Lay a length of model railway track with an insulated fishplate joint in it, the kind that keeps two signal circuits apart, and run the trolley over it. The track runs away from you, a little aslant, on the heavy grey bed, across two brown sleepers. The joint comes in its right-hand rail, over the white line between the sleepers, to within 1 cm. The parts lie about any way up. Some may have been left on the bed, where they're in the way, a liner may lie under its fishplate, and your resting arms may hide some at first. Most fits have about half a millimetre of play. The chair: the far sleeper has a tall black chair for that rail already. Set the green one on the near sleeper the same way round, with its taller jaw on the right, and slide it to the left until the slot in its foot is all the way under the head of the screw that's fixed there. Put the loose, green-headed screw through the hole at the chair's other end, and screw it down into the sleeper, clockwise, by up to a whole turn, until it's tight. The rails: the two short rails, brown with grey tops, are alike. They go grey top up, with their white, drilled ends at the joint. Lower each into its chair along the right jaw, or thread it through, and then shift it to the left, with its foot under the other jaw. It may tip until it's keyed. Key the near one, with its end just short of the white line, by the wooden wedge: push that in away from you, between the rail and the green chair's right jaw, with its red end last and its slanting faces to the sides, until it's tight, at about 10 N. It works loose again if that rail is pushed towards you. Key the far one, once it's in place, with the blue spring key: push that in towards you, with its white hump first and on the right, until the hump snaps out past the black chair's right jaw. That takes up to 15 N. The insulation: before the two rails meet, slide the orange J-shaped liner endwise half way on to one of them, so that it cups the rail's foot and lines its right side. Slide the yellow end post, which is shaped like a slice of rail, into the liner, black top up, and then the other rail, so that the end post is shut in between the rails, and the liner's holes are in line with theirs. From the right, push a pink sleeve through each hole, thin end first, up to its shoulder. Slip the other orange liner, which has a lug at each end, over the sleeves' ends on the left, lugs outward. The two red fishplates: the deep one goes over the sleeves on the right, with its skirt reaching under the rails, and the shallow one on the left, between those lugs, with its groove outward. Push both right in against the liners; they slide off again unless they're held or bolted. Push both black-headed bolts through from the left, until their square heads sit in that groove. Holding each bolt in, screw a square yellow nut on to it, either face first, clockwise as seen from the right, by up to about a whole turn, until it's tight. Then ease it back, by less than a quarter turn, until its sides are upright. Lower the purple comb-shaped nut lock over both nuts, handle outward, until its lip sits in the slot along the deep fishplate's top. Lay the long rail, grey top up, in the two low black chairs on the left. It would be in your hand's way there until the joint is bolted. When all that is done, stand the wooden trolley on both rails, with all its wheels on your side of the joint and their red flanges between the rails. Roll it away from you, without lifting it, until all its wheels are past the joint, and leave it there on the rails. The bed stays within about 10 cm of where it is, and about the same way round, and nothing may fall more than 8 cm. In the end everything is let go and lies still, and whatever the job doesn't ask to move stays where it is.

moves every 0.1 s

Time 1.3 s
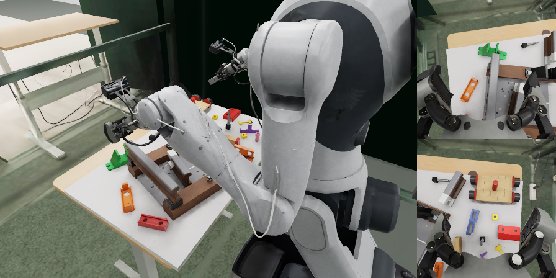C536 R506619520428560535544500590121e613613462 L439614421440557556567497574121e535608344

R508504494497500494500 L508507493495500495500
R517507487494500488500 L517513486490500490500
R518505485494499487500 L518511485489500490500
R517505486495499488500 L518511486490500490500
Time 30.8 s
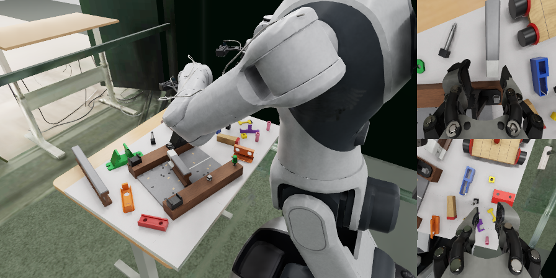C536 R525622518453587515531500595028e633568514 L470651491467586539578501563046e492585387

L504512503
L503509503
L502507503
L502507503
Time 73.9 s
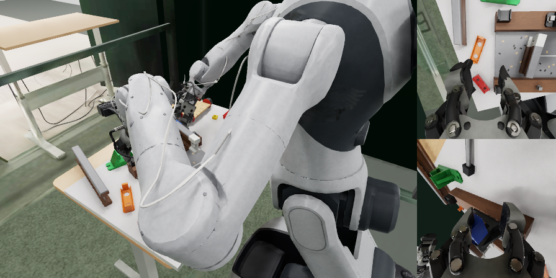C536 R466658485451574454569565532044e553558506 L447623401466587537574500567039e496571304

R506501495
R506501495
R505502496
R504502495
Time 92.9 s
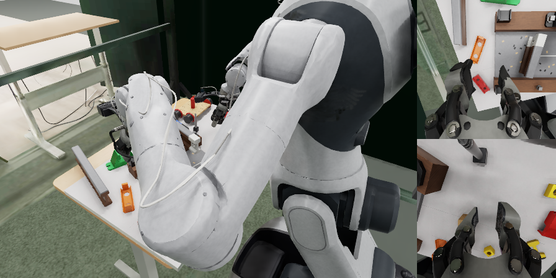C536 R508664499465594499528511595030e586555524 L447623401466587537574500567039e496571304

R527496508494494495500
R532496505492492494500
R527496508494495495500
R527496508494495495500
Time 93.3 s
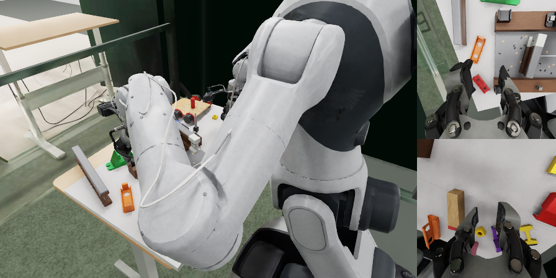C536 R521663499474595486519520596030e594551526 L447623401466587537574500567039e496571304

R532496506492493494500
R527497507494495495500
R526497508494495495500
R528497506493493494500
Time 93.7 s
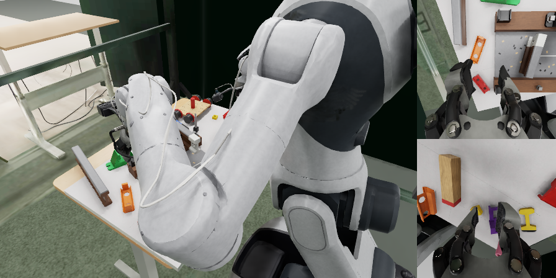C536 R533662500485595472511530595030e600549527 L447623401466587537574500567039e496571304

R526498508494495495500
R513498506497498498500
R511499505498498498500
R512498502497497497500
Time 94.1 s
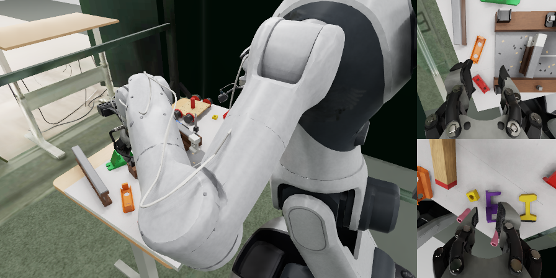C536 R540662501491594466508535593030e602548527 L447623401466587537574500567039e496571304

R512498504497497497500
R509498503497498499500
R507499503498499499500
R507499503498499499500
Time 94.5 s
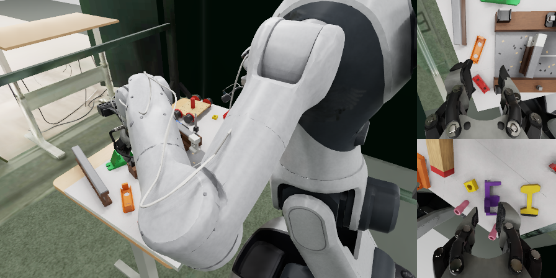C536 R545662502495592462505539592030e603548527 L447623401466587537574500567039e496571304

R506498502498499499500
R507499502499499499500
R506499502499499499500
R504499502
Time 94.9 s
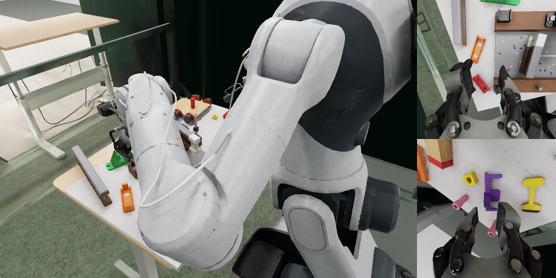C536 R548661502498591460504540591030e604548527 L447623401466587537574500567039e496571304

R500499502
R499499501
R499499501
R499499501
R499499501
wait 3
R500506496
R500511493
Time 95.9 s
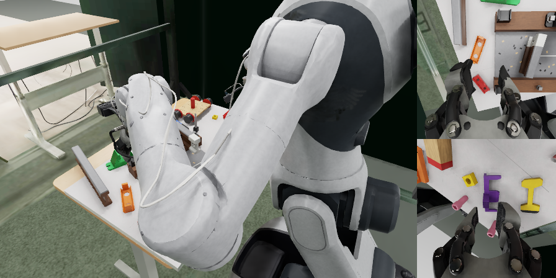C536 R547662502497591460505540591030e604548527 L447623401466587537574500567039e496571304

R502513492
R502512494
R502510495
R502509495
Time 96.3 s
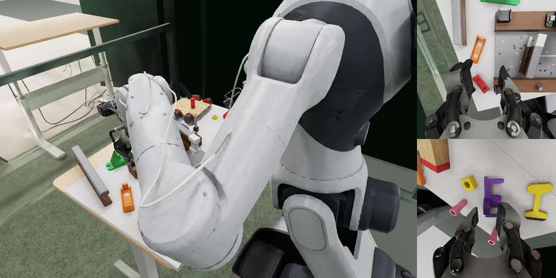C536 R547666500497591460505541591030e602550527 L447623401466587537574500567039e496571304

R501506496
R501505497
R500507497
R501508496
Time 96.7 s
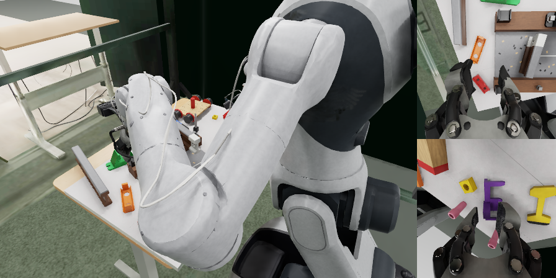C536 R547668499497591460505541591030e601551526 L447623401466587537574500567039e496571304

R501507496
R501504498
R501502499
R500501499500499500470
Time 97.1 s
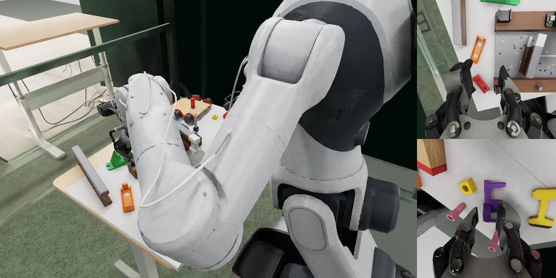C536 R547669498497591460505541591024e600552526 L447623401466587537574500567039e496571304

R500501499499499500470
R501501499499500500483
R501502499500500500489
R501502499500500500489
R501501498500500500489
R501501498
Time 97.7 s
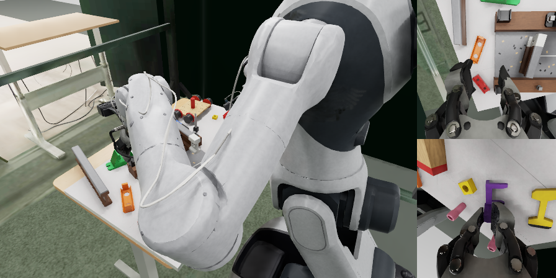C536 R547669498497591459504541591012e600552526 L447623401466587537574500567039e496571304

R501502498
R501502499
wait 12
R497489500
R492477501
R476481506
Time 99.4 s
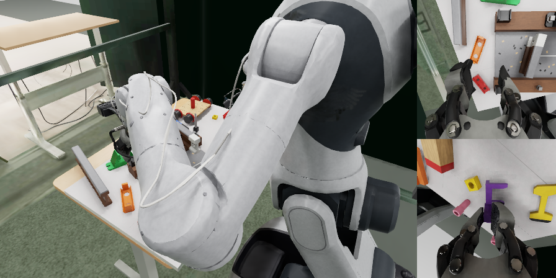C536 R546665498498591459504541591012e600550527 L447623401466587537574500567039e496571304

R464492509
R461498509
R476500503
R477501503
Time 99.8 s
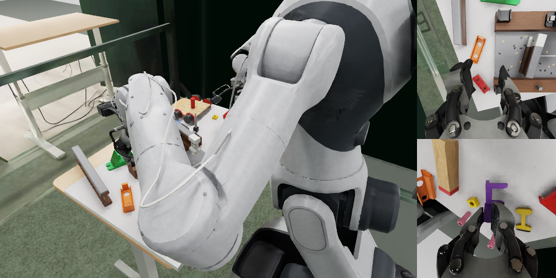C536 R533663502497591459504541591012e591551526 L447623401466587537574500567039e496571304

R471501505
R464500506
R476500503
R481500501
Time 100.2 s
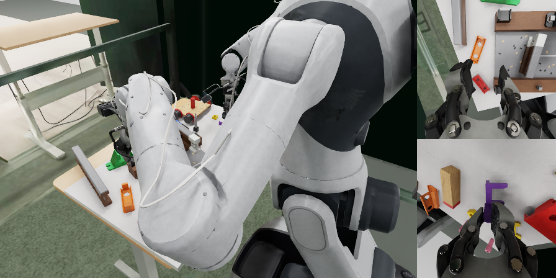C536 R523663505497591459504541591012e582553523 L447623401466587537574500567039e496571304

R482501502
R481500502
R485500501
R488500500
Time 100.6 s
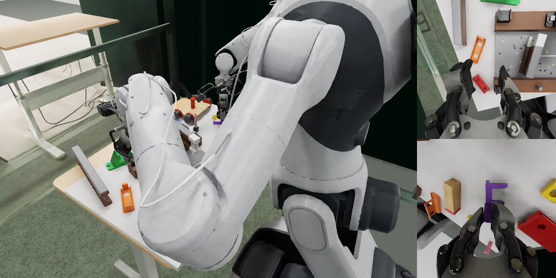C536 R517664506497591459504541591012e577555521 L447623401466587537574500567039e496571304

R490500499
R492500499
R492500499
R492500499
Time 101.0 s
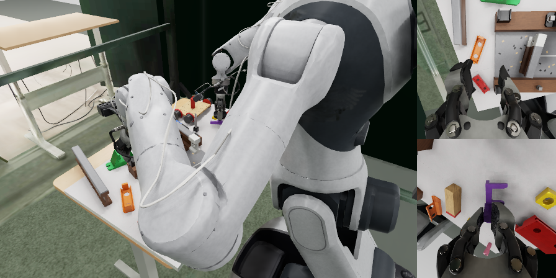C536 R514664507497591459504541591012e575556520 L447623401466587537574500567039e496571304

R492500499
R494500499
R497500498
R499500497
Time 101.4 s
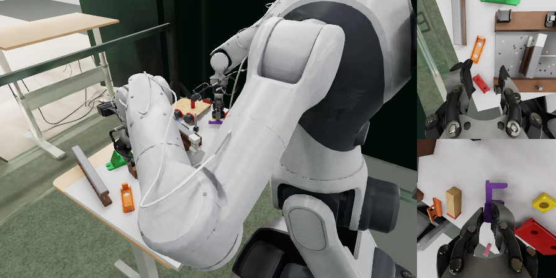C536 R512664507497591459504541591012e573556519 L447623401466587537574500567039e496571304

R500500497
R499500498
hold
R499500498
R500500497
R499500497
R499500497
R499500498
R499500498
R499500498
R499500498
R499504497
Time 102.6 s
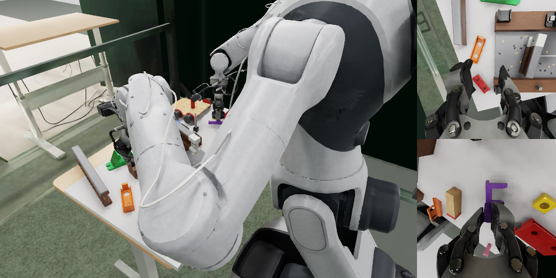C536 R512664507497591459504541591012e573557519 L447623401466587537574500567039e496571304

R500507497499499500490
R500508497
R500507498499500500490
R499506498
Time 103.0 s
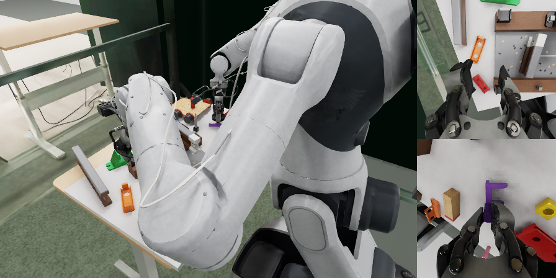C536 R512667506498591458503542591012e572559518 L447623401466587537574500567039e496571304

R499506499
R499506499
R499505499
R499502499
